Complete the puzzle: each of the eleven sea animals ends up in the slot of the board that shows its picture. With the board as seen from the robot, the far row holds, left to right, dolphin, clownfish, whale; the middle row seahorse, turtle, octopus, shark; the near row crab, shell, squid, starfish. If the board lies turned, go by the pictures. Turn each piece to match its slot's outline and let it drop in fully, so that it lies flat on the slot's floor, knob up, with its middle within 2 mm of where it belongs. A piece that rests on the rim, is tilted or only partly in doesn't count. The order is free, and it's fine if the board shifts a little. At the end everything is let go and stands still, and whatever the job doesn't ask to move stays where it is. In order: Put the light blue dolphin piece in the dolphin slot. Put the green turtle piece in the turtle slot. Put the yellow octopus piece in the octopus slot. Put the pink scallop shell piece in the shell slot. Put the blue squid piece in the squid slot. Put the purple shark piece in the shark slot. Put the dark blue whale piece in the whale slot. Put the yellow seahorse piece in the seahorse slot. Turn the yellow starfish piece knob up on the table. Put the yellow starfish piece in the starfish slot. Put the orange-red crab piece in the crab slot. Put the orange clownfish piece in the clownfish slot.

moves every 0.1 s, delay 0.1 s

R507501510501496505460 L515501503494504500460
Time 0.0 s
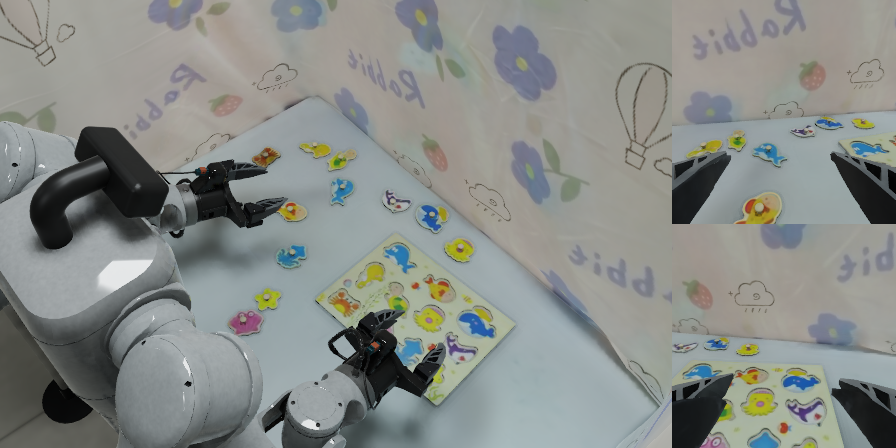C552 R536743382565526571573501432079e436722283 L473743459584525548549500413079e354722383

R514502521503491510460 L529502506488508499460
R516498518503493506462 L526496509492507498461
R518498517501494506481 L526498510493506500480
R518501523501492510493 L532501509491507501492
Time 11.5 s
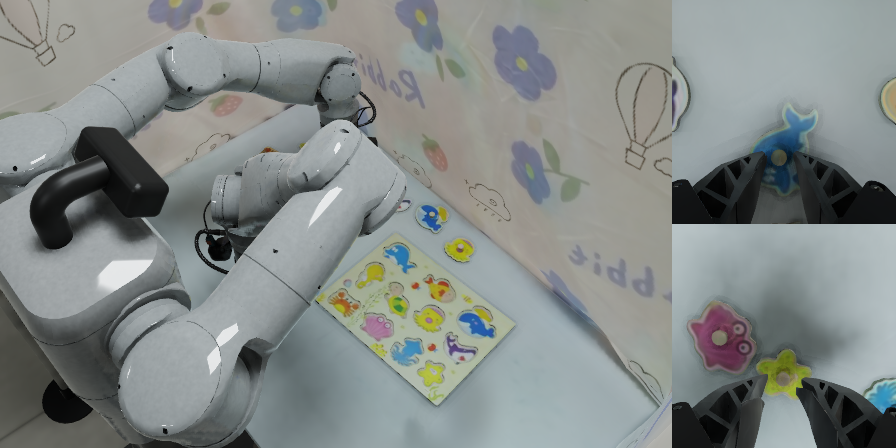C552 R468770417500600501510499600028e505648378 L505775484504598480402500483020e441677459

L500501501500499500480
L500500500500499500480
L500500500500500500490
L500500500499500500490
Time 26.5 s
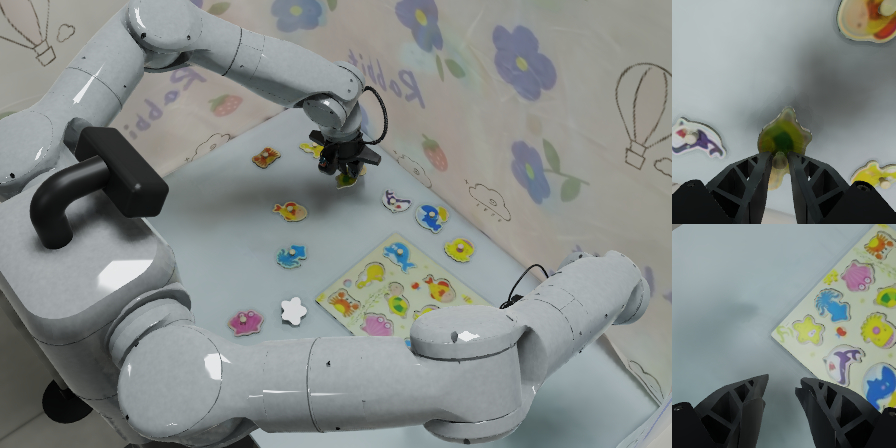C552 R560747368458591504508500600027e533653320 L509763482511598518413500549011e433660464

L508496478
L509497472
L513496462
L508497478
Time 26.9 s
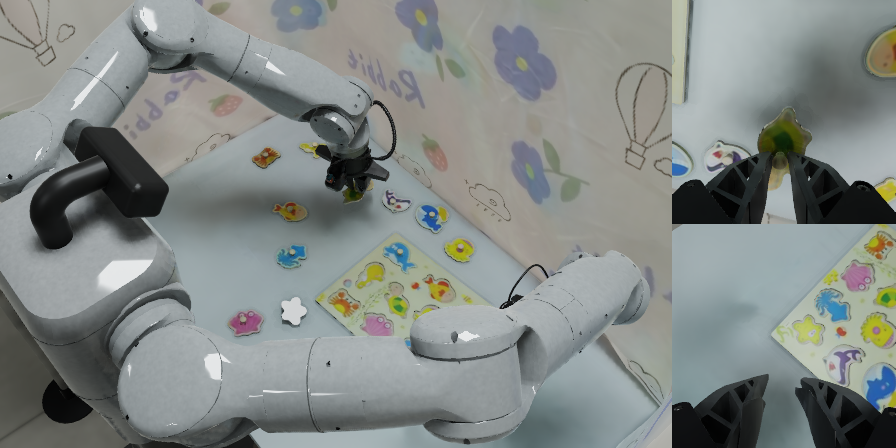C552 R560747368458591504508500600027e533653320 L512762471511598518413500549011e436659462

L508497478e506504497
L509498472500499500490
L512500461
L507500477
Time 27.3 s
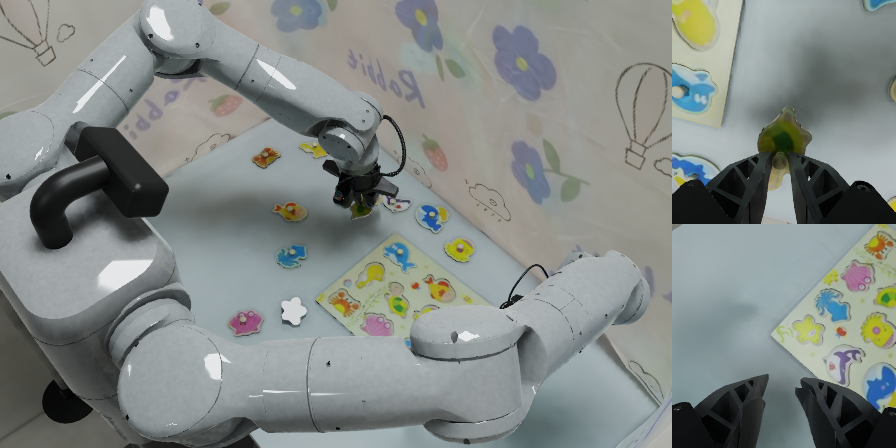C552 R560747368458591504508500600027e533653320 L517762458511598518413500549011e441660459

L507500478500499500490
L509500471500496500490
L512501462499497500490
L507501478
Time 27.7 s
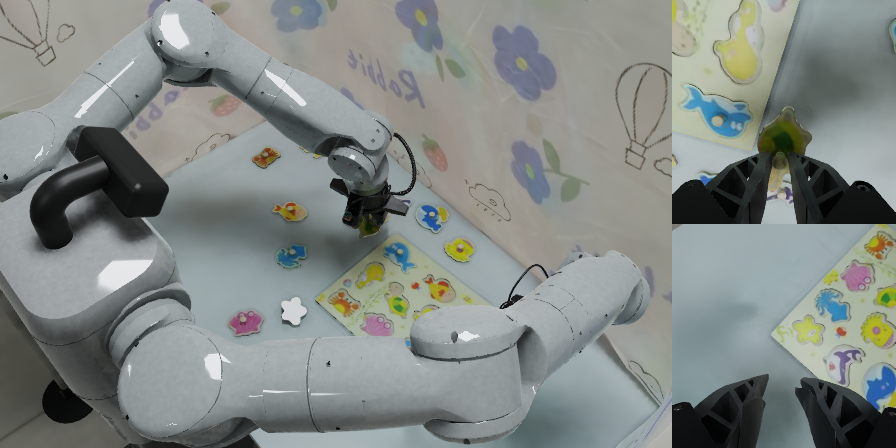C552 R560747368458591504508500600027e533653320 L520762447510598519411501545011e446661456

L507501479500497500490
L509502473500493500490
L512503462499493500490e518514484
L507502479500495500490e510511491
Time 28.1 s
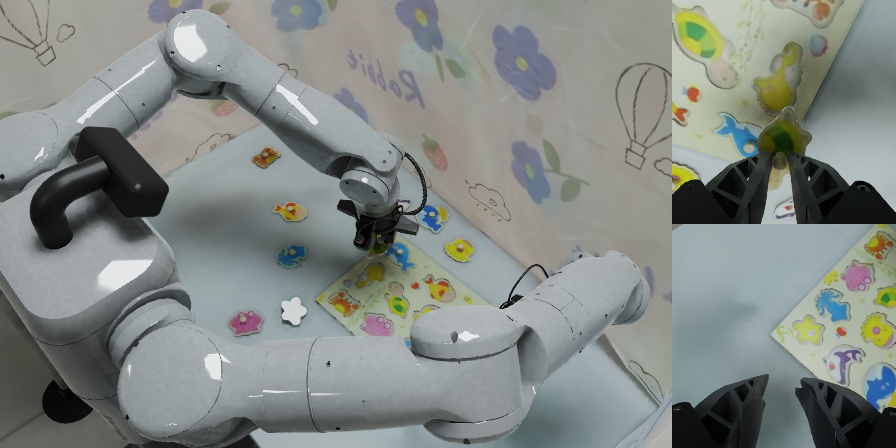C552 R560747368458591504508500600027e533653320 L523763437508598520407500538011e451663450

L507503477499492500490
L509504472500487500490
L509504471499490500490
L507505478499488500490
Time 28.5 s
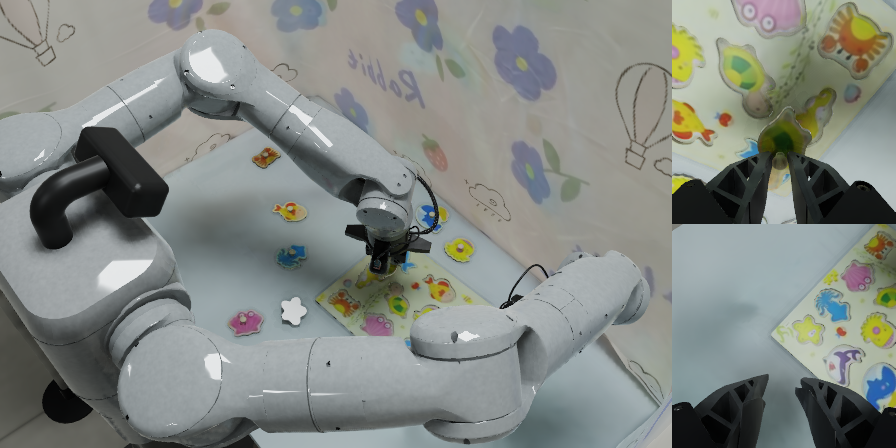C552 R560747368458591504508500600027e533653320 L526764427506598520403500525011e457667444

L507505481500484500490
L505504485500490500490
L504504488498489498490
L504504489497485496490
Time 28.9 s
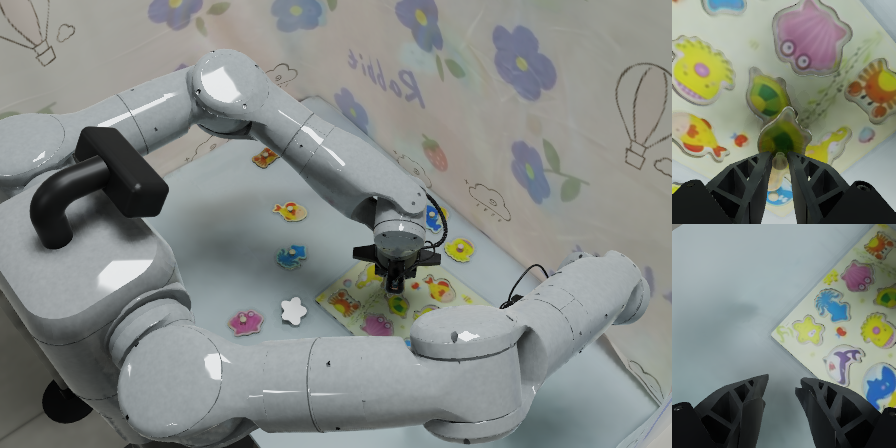C552 R560747368458591504508500600027e533653320 L528766422503598521400502505011e461671439

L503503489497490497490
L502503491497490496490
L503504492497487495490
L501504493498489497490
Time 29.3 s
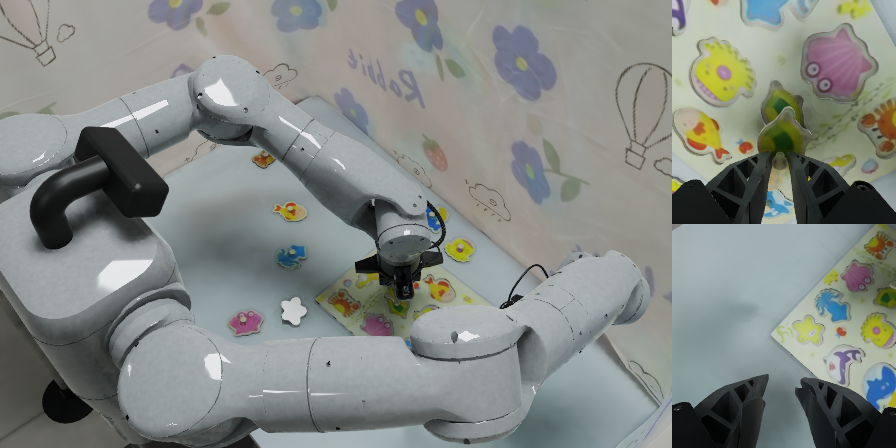C552 R560747368458591504508500600027e533653320 L529768418506598518401508487011e460674440

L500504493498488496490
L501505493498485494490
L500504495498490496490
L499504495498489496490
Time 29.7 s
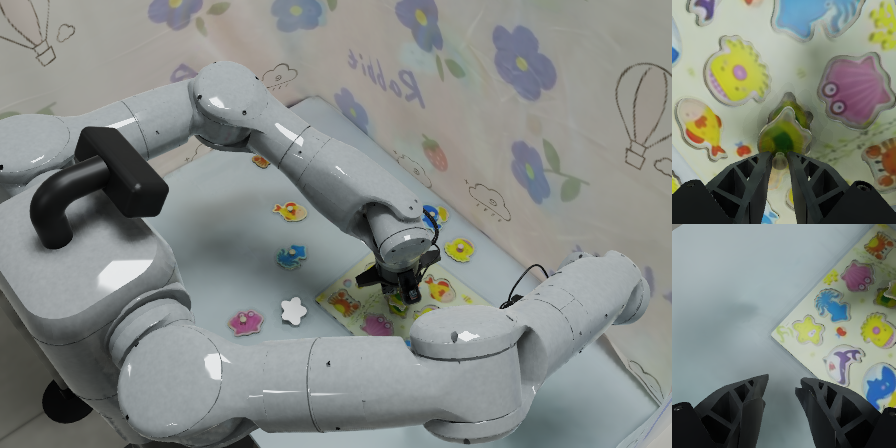C552 R560747368458591504508500600027e533653320 L530769417509598518405514471011e459678441

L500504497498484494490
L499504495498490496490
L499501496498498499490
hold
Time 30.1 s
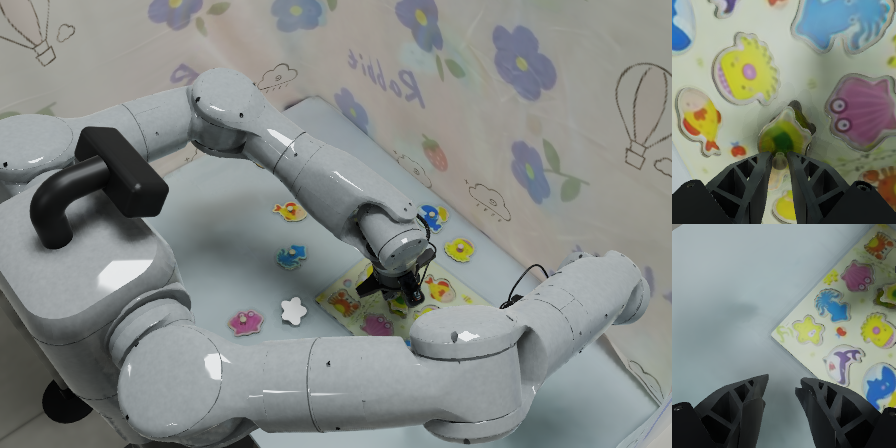C552 R560747368458591504508500600027e533653320 L530771416512598517411519457011e457682442

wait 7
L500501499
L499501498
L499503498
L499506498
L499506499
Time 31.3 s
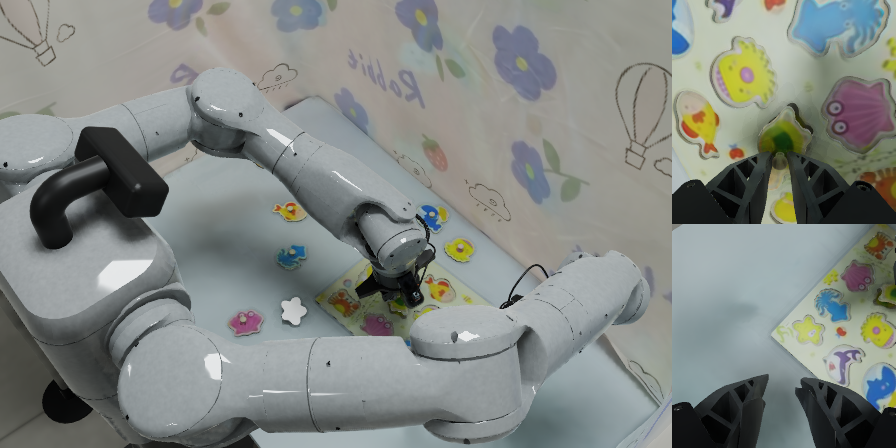C552 R560747368458591504508500600027e533653320 L529771415512598517411518457011e457682442

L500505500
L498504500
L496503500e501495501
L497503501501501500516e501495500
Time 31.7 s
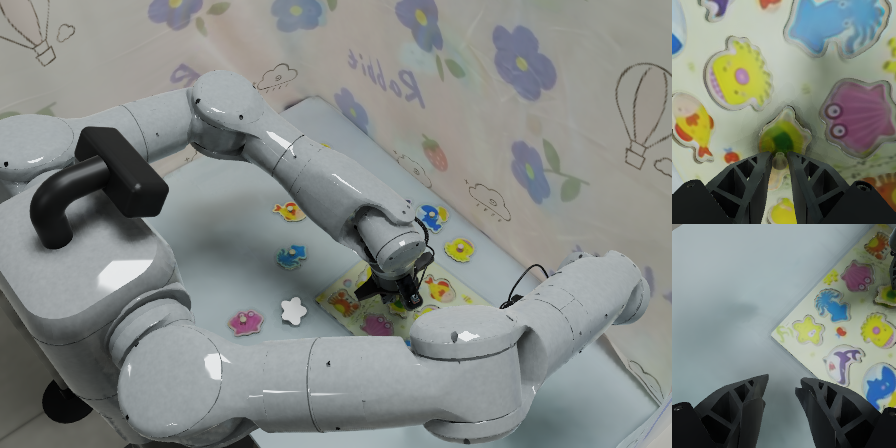C552 R560747368458591504508500600027e533653320 L529773414512598516412518457011e457683442

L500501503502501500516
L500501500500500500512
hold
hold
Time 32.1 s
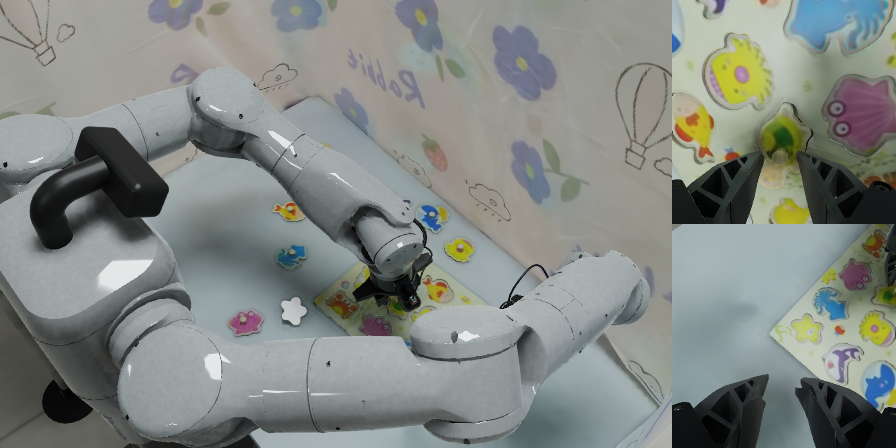C552 R560747368458591504508500600027e533653320 L529773415512598517411518458025e458681442

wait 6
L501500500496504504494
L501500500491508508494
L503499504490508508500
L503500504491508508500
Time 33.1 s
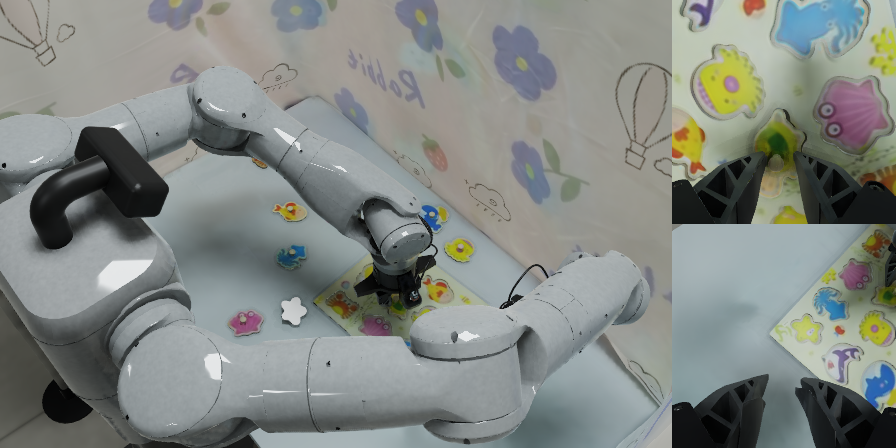C552 R560747368458591504508500600027e533653320 L529773414504600504406506465020e458680441

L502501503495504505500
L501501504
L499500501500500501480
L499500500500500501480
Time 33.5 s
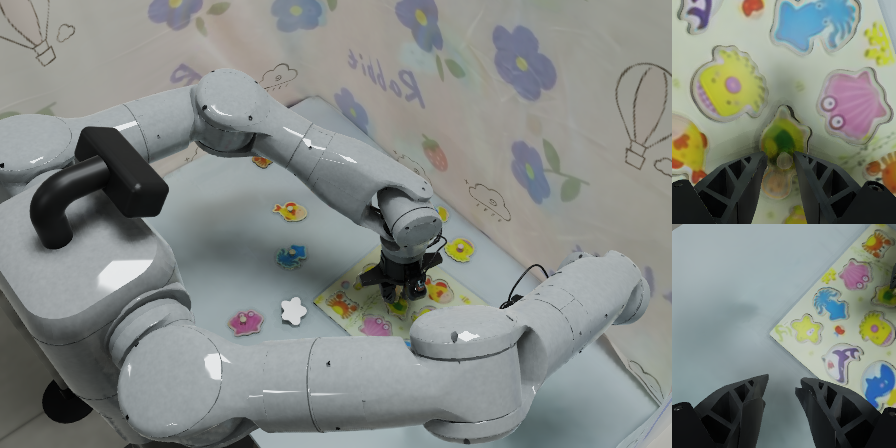C552 R560747368458591504508500600027e533653320 L529774415500600500405500469011e460680440

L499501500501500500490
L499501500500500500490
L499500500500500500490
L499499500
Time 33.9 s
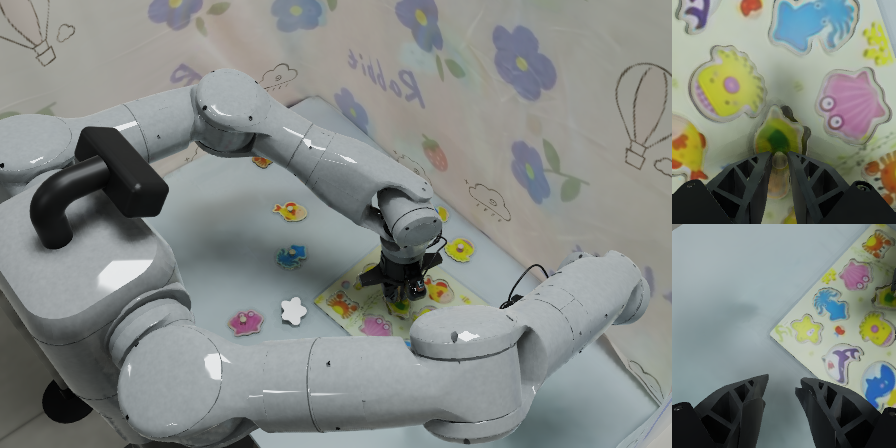C552 R560747368458591504508500600027e533653320 L529774415500600500405500469011e460680440

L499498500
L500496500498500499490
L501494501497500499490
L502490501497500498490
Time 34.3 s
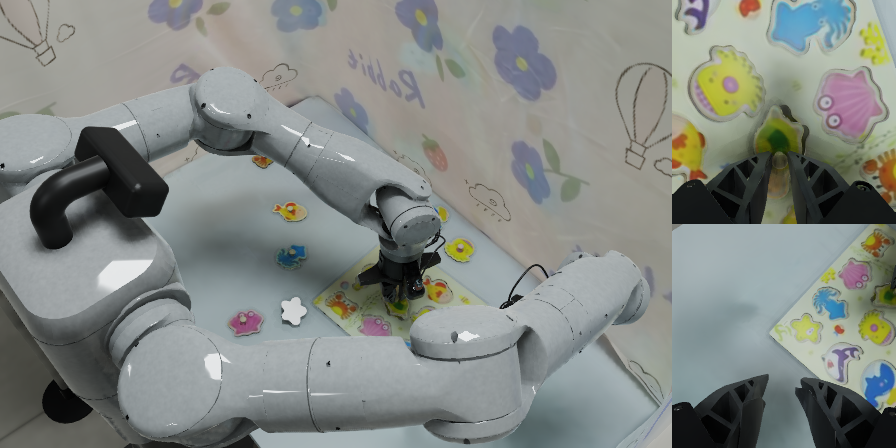C552 R560747368458591504508500600027e533653320 L529773415501600498405500469011e459679441

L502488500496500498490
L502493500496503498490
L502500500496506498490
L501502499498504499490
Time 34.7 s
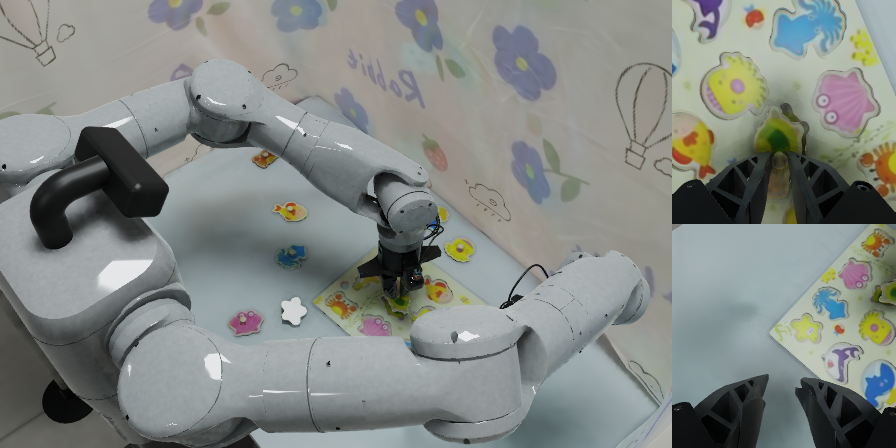C552 R560747368458591504508500600027e533653320 L529771415503600492404501473011e457679443

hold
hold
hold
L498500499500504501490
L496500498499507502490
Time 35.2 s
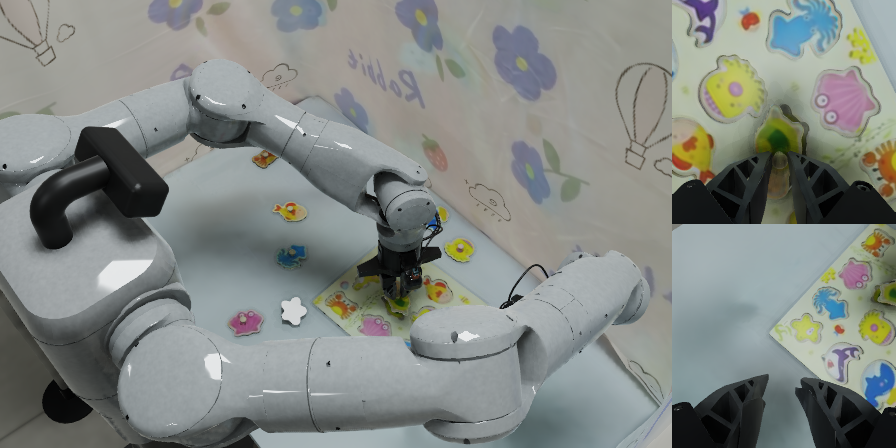C552 R560747368458591504508500600027e533653320 L529771414502600491403500475011e457679444

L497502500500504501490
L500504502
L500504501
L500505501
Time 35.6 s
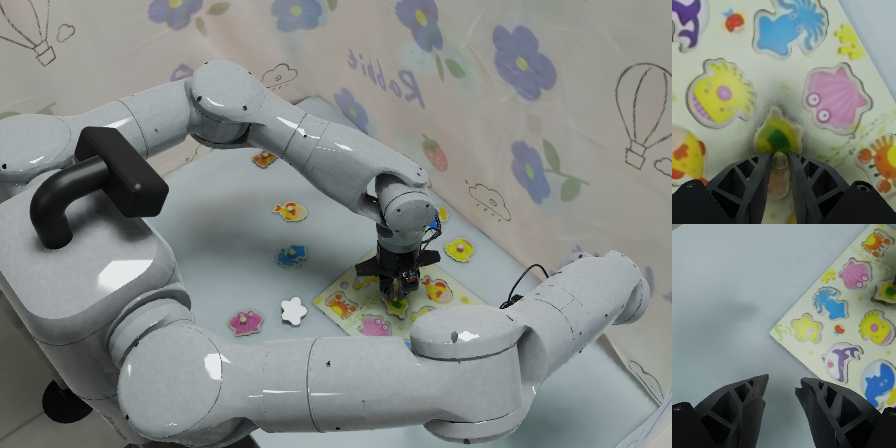C552 R560747368458591504508500600027e533653320 L528772414500600491402499480011e457679443

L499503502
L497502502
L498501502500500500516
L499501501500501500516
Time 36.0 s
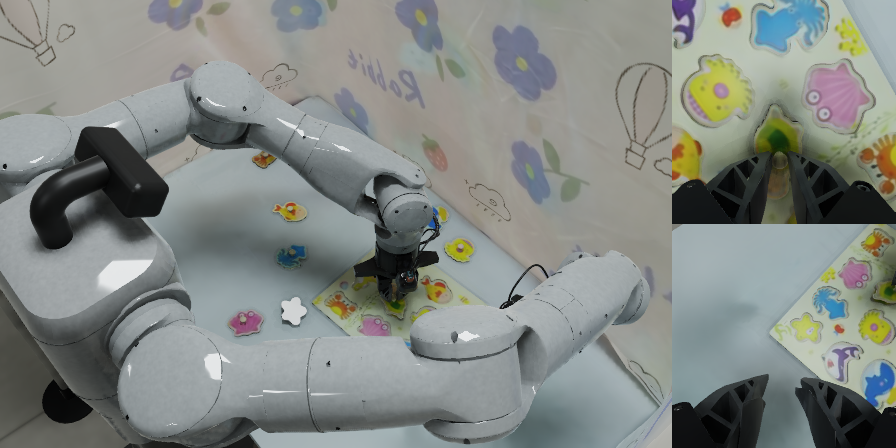C552 R560747368458591504508500600027e533653320 L527773415501600491402499480013e457680444

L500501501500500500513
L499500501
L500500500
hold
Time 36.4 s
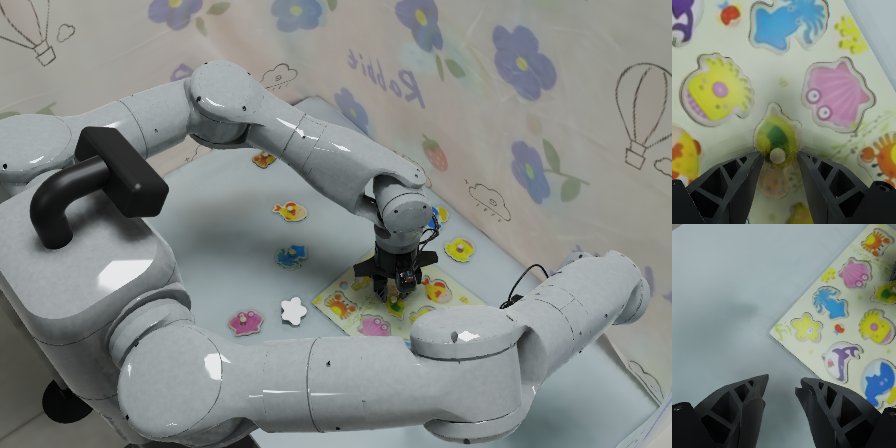C552 R560747368458591504508500600027e533652321 L527773415501600491402499480026e457679444

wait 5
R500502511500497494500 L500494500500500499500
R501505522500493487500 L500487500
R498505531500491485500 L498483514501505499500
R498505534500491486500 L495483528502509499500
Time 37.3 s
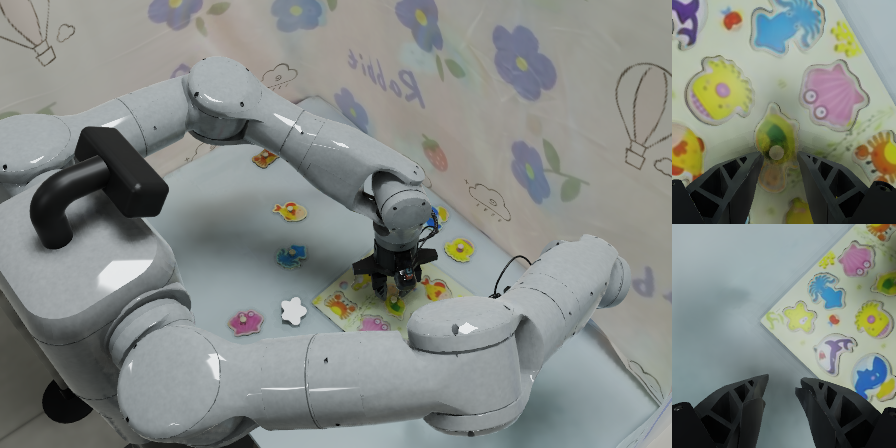C552 R561750375472596500501500600027e532650323 L527769416501600491401499483026e455677446

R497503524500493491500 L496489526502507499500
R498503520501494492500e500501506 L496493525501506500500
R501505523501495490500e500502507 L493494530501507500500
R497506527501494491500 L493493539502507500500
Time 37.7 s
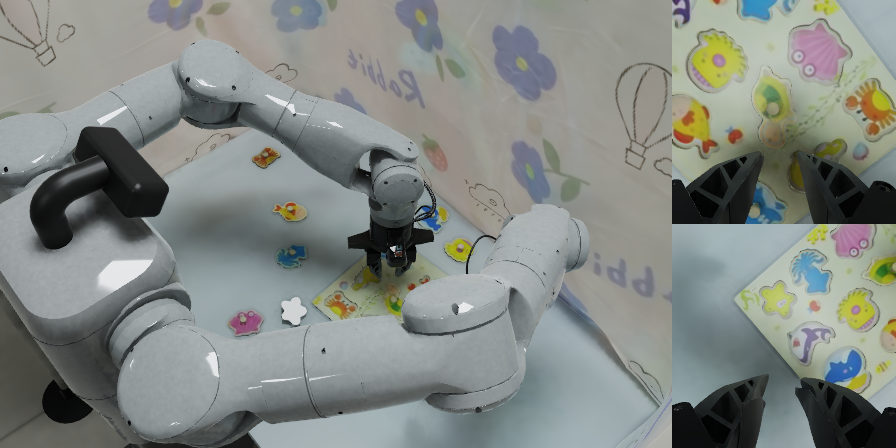C552 R562751385487599499492500600027e532648327 L525766427501600492400501494026e452674450

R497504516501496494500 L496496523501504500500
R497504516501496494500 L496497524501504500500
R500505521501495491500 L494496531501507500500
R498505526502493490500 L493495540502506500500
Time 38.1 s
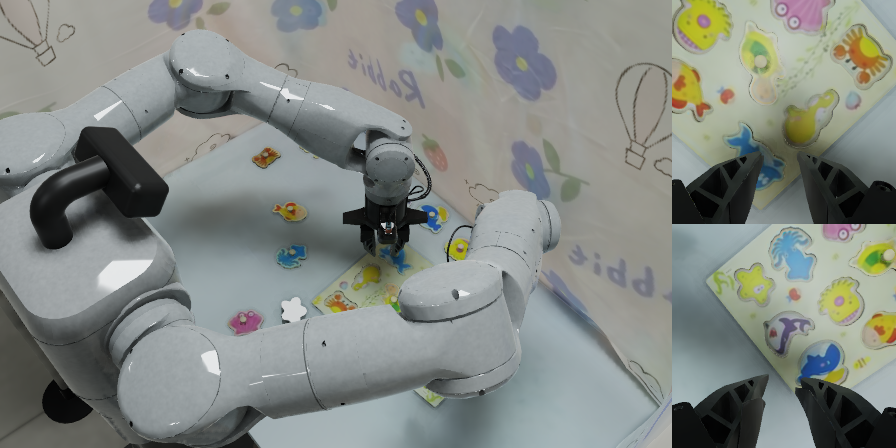C552 R562753391497600500486500599027e531648331 L523765436500600493400500502026e449672453

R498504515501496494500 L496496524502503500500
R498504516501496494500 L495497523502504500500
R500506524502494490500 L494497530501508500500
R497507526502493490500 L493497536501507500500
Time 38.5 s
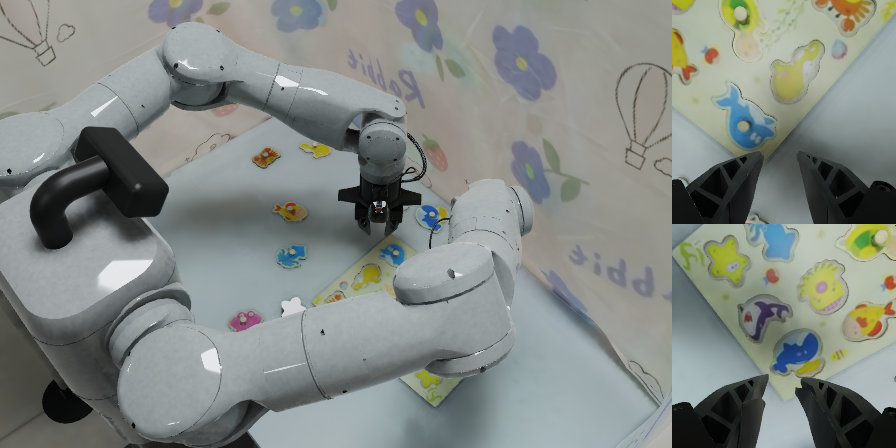C552 R562755401512599503478500598027e530648337 L520763449500600495401500512026e446671456

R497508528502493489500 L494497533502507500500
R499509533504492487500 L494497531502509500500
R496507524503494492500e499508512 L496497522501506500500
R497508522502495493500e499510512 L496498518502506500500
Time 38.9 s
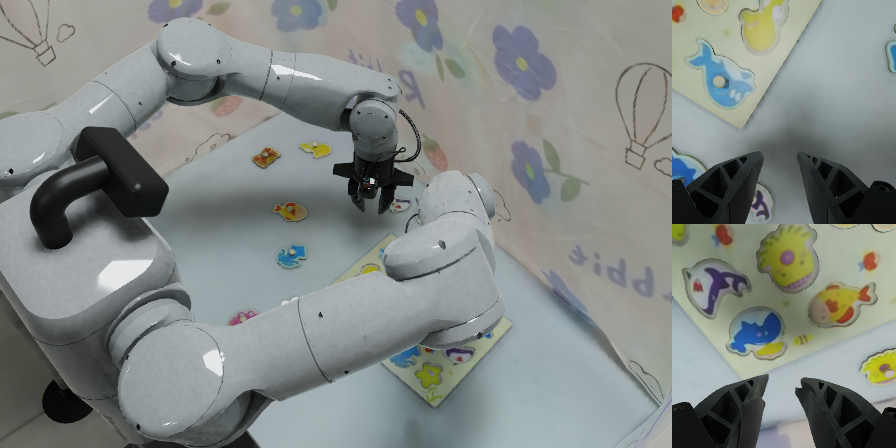C552 R562758412527596509469500595027e529650345 L518762461499600496403500523026e444670458

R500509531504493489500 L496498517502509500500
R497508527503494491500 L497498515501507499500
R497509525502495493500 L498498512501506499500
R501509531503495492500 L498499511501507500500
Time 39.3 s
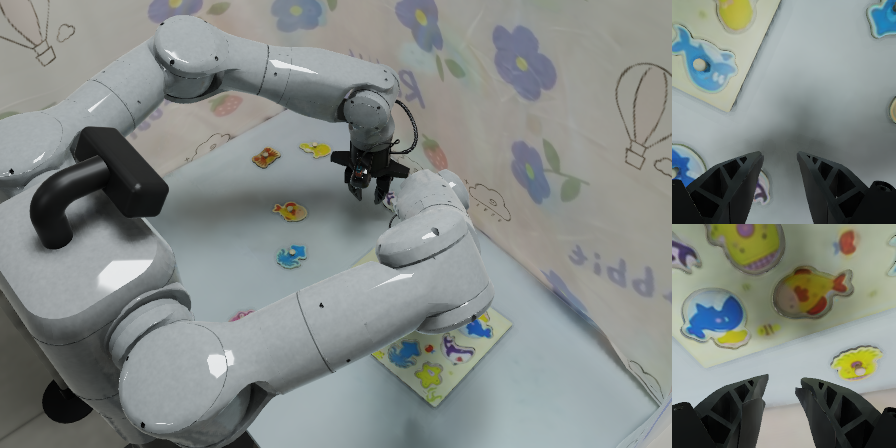C552 R562760422538591515462500593027e527653351 L517762465500600498406500533026e443670459

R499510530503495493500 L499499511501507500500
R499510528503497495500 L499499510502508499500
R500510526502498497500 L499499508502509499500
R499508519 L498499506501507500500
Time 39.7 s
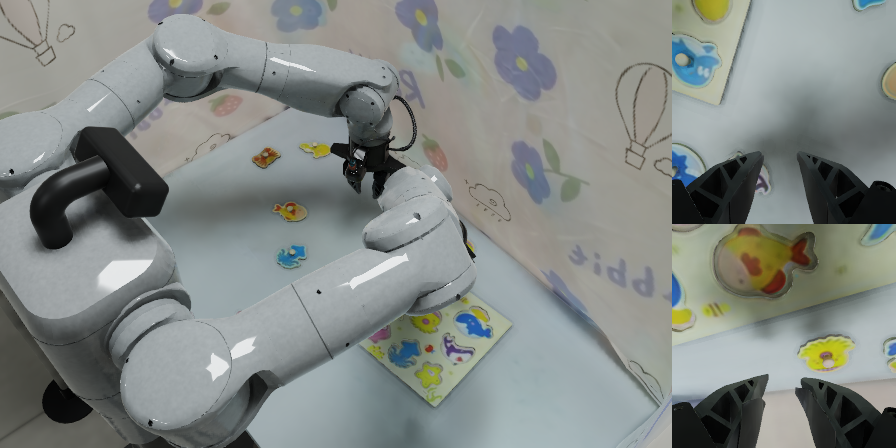C552 R563764435545587521457500590027e524659360 L516762469500600500411500545026e442669459

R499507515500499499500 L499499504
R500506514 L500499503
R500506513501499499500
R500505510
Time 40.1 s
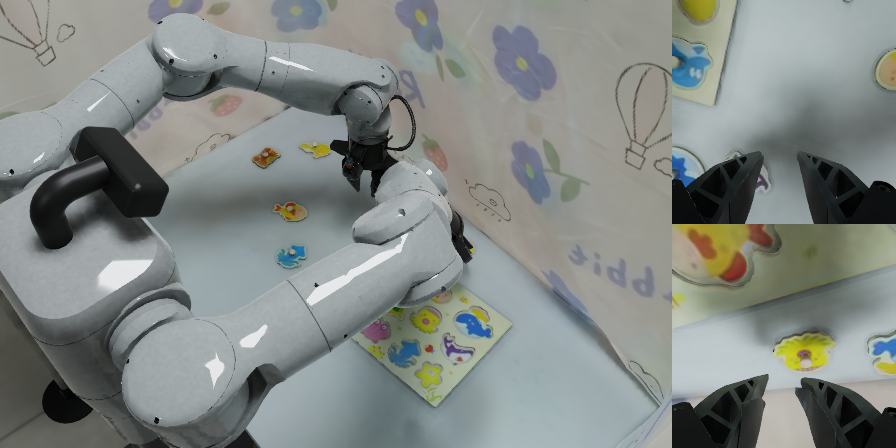C552 R563766441546586522456500590027e522663364 L516762470500600500412500548026e442669459

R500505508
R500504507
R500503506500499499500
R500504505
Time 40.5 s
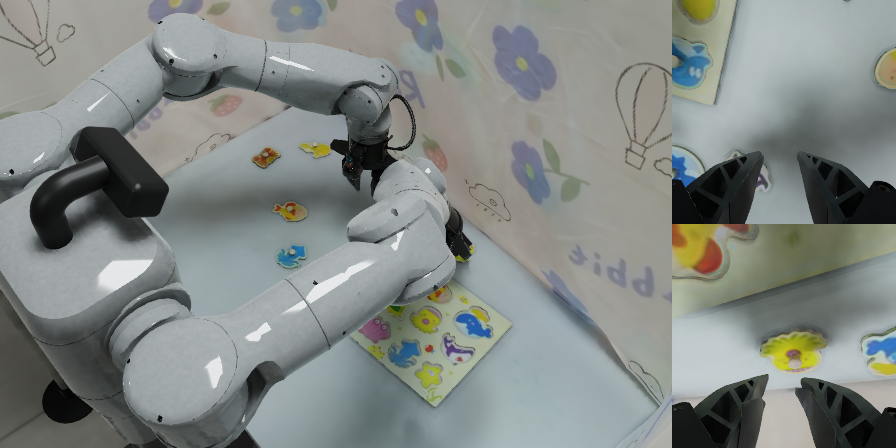C552 R563768444547586523456500590027e520666367 L516762470500600500412500548026e442669459

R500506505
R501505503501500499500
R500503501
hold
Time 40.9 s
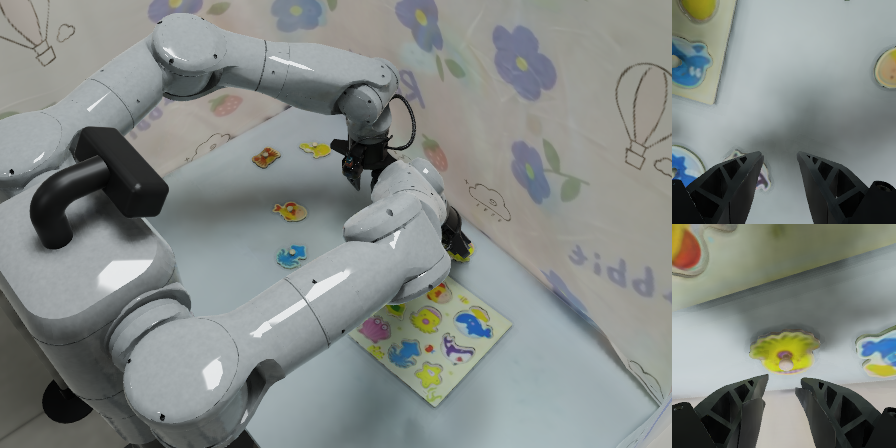C552 R563769445547585524456500590027e519667368 L516761470500600500412500548026e442669459

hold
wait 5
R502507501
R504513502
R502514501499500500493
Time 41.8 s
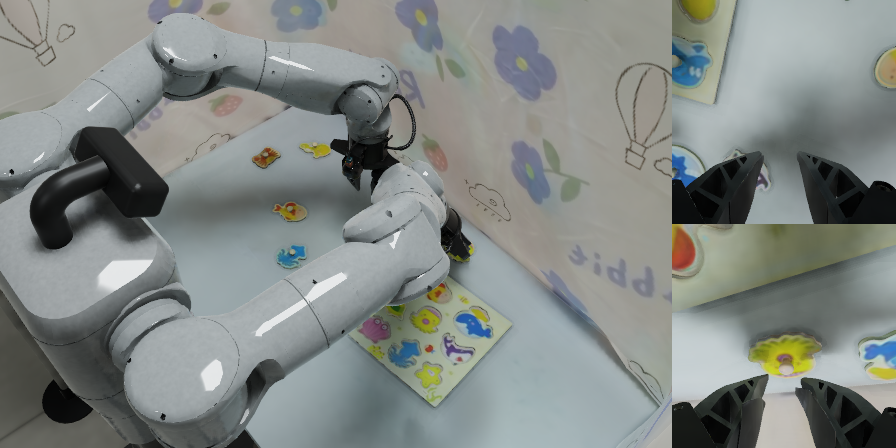C552 R564772446548585524456500590027e519669368 L516761470500600500412500548026e442669459

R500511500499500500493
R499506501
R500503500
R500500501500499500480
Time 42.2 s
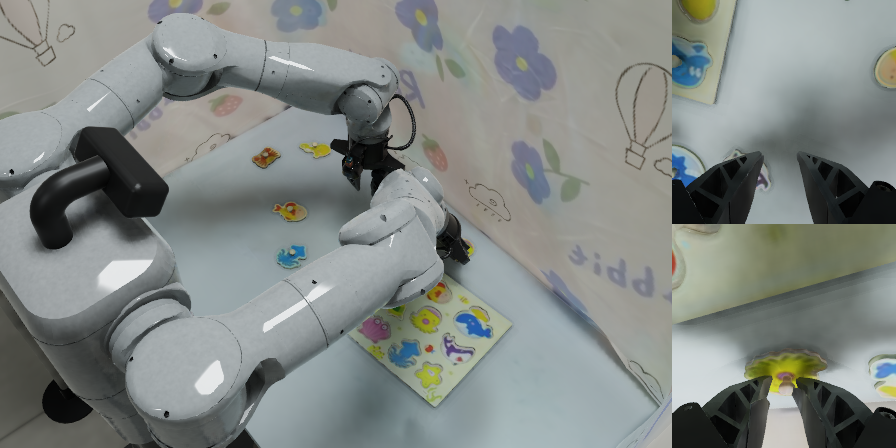C552 R564775446548585523456501590020e518672369 L516761470500600500412500548026e442669459

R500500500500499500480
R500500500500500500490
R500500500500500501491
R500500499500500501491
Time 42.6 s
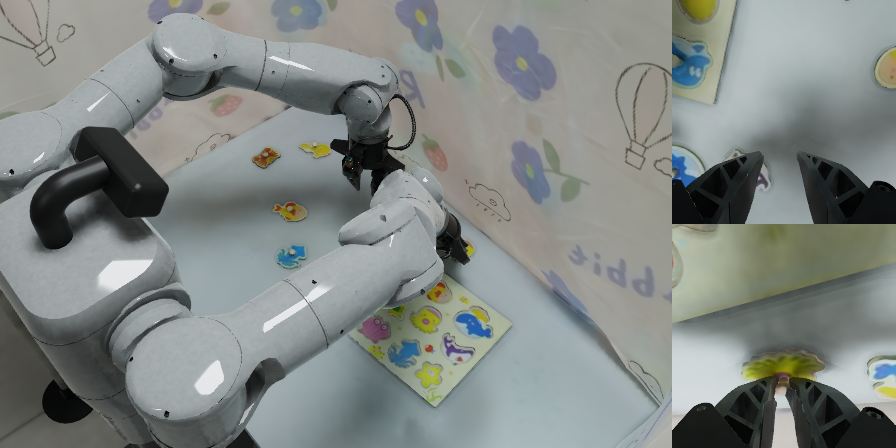C552 R564775446547585524455501589011e518672369 L516761470500600500412500548026e442669459

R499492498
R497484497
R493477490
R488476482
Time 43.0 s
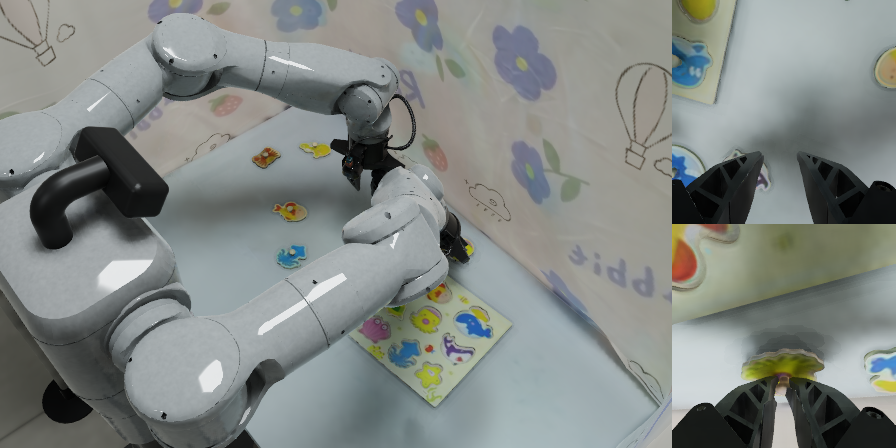C552 R562770443547585523455501589011e520667366 L516761470500600500412500548026e442669459

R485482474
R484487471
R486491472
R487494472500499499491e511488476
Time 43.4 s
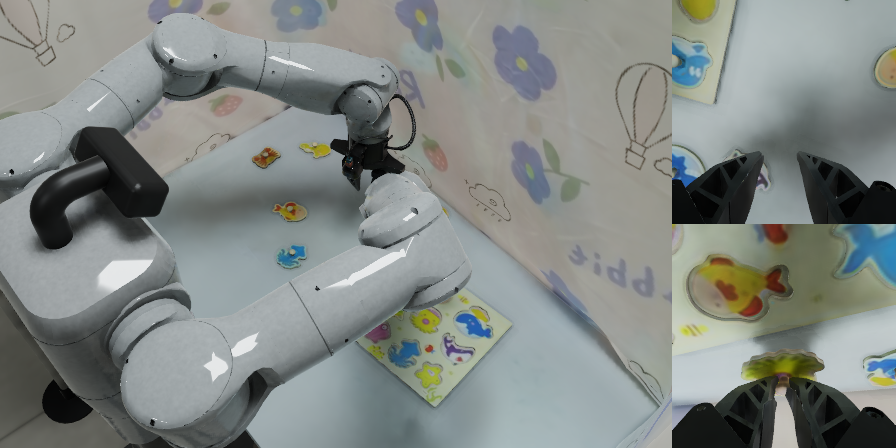C552 R557765434547585523455500589011e524658359 L516761470500600500412500548026e442669459

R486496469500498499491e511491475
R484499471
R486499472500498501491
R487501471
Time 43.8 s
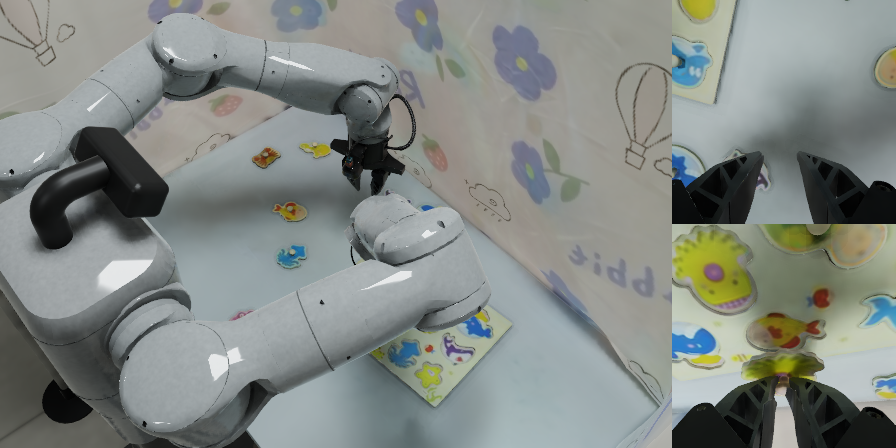C552 R550764420546585525453500588011e528654350 L516761470500600500412500548026e442669459

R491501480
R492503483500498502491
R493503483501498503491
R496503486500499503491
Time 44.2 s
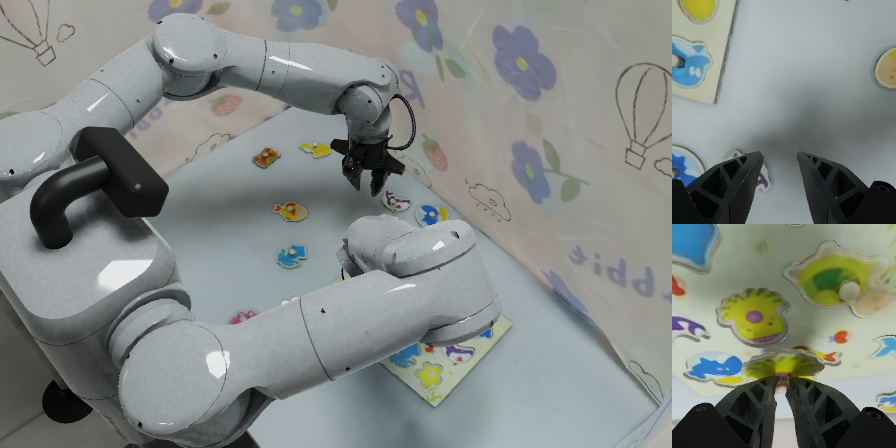C552 R546766413544586526451499587011e529652345 L516761470500600500412500548026e442669459

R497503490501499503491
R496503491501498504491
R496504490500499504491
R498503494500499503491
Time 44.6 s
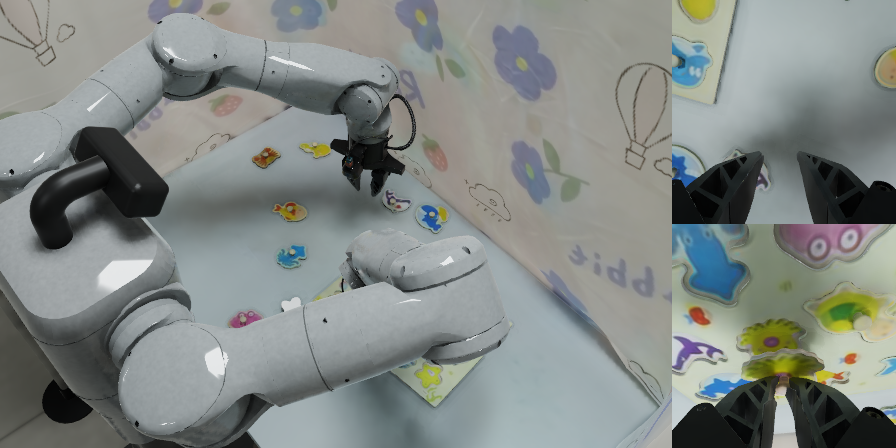C552 R544767408539588527450496586011e531652339 L516761470500600500412500548026e442669459

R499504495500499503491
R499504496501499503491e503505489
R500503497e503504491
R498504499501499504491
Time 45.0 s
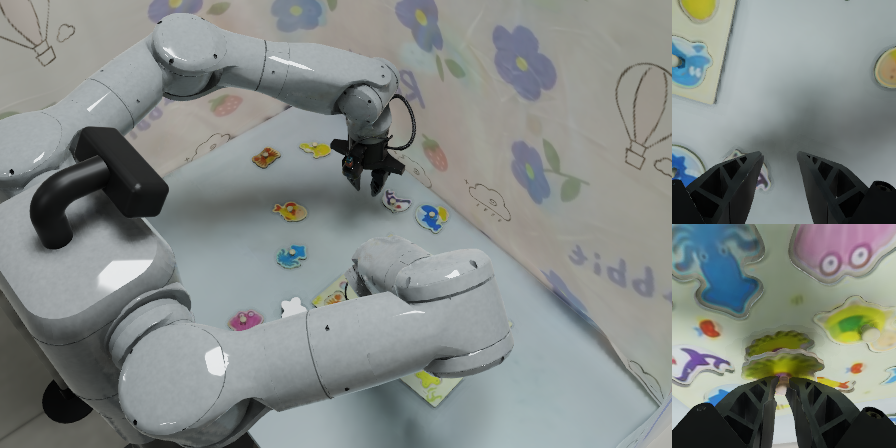C552 R544769406535590528449493586011e532653336 L516761470500600500412500548026e442669459

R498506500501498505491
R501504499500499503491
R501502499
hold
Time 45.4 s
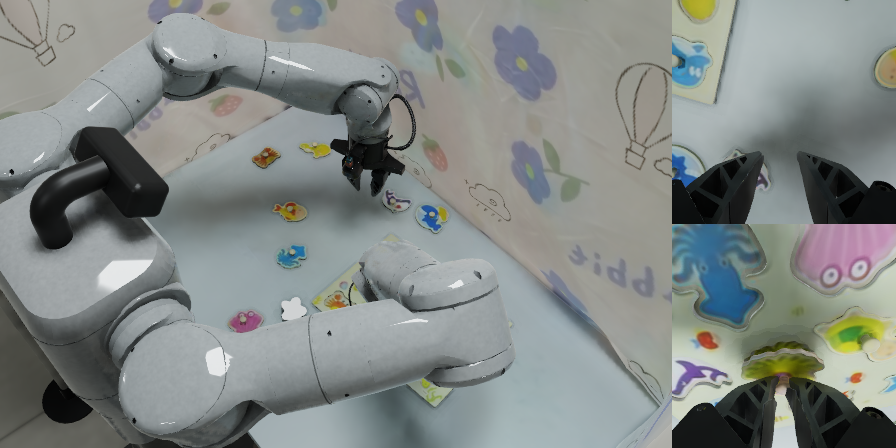C552 R543771406530591529448491585011e532654335 L516761470500600500412500548026e442669459

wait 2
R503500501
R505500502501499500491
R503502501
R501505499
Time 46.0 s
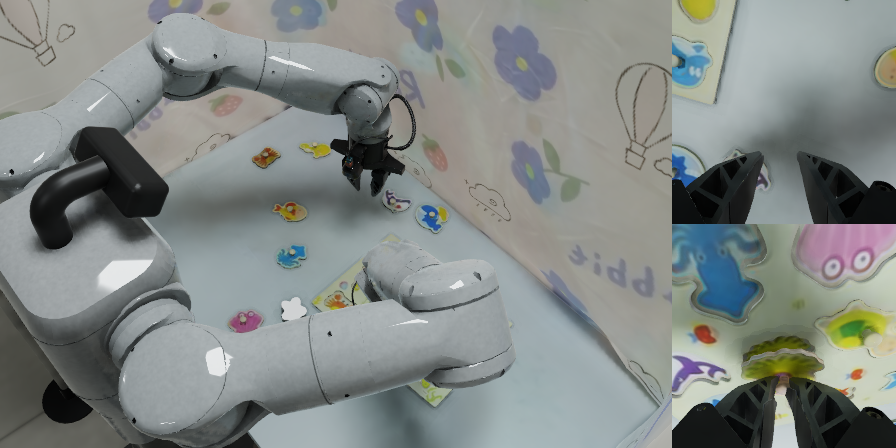C552 R544771406530591530447490584011e532654334 L516761470500600500412500548026e442669459

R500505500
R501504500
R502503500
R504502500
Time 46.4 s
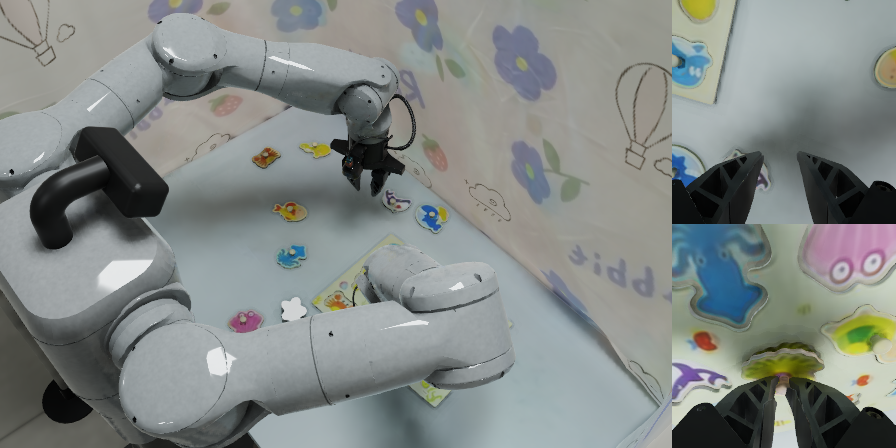C552 R544772406530591530447490584011e532655335 L516761470500600500412500548026e442669459

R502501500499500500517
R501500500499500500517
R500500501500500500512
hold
